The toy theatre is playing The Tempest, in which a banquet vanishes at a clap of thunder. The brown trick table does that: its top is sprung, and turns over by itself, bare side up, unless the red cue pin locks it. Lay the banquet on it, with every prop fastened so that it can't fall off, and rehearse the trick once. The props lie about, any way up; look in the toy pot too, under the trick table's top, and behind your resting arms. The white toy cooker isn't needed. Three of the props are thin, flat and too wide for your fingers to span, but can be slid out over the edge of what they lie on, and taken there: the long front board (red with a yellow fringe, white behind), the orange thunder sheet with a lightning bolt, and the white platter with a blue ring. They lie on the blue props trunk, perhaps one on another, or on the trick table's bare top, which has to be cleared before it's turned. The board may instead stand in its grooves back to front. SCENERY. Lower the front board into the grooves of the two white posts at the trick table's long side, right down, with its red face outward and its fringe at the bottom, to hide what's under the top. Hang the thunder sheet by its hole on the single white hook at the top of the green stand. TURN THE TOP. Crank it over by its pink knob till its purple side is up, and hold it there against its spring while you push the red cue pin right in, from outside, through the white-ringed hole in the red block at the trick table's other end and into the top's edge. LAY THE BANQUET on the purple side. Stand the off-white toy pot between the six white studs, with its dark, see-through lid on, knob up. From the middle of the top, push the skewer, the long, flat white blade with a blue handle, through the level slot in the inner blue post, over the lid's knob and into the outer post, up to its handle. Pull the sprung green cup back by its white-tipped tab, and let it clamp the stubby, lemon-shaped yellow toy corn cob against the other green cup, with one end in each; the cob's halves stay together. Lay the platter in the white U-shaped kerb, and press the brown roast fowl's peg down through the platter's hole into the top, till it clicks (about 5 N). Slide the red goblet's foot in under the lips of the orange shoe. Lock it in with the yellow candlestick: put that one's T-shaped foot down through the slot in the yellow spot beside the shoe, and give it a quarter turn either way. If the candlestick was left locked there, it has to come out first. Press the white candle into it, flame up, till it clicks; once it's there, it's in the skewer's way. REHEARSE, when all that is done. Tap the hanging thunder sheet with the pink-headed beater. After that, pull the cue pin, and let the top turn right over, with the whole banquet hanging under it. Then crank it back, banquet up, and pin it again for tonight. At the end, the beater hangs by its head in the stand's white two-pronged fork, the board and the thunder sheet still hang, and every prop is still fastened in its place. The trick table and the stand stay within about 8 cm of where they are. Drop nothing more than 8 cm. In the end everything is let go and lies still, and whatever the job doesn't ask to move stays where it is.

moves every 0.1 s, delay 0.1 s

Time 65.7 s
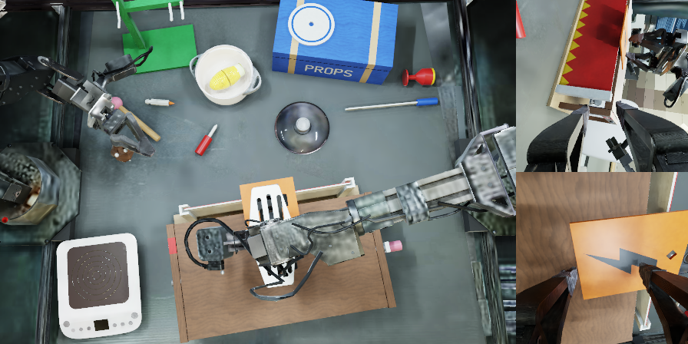C578 R508704266500599514487486598063 L454704300580530448527405486027

R499485498
R499477493
R498479494
R498485494
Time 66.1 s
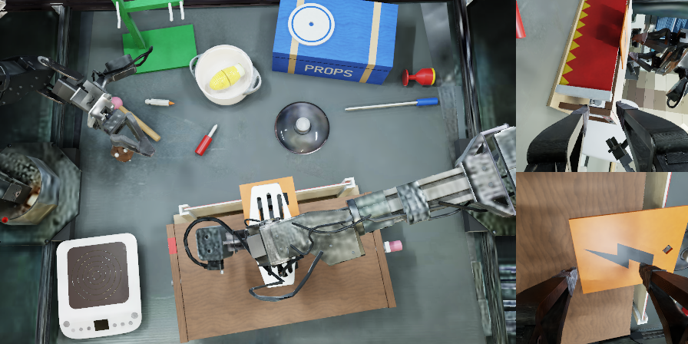C578 R508701266502599514487486598063 L454704300580530448527405486027

R498490495
R497490495
R497490495
R497491494
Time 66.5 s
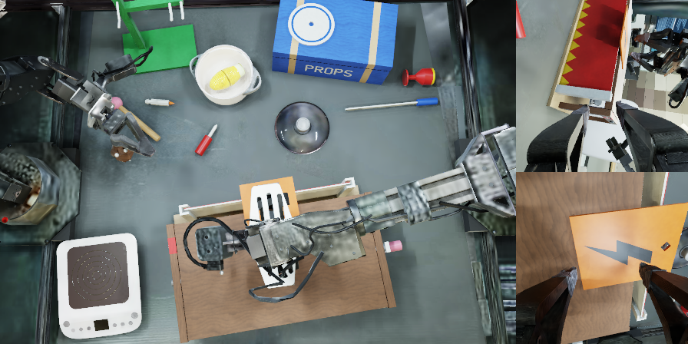C578 R508700266502599515487486598063 L454704300580530448527405486027

R498492496
R499493498
R499495500
R500497500
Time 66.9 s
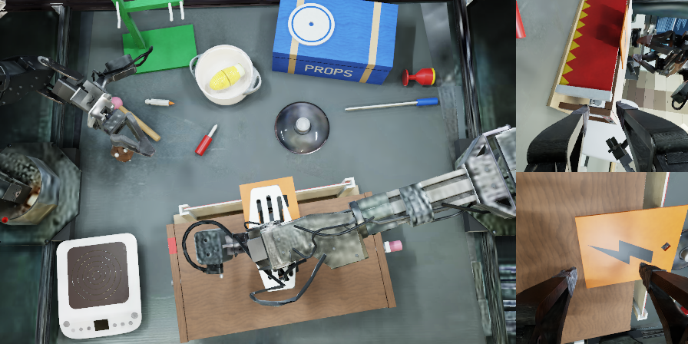C578 R508699265500599514486486598063 L454704300580530448527405486027

hold
hold
hold
hold
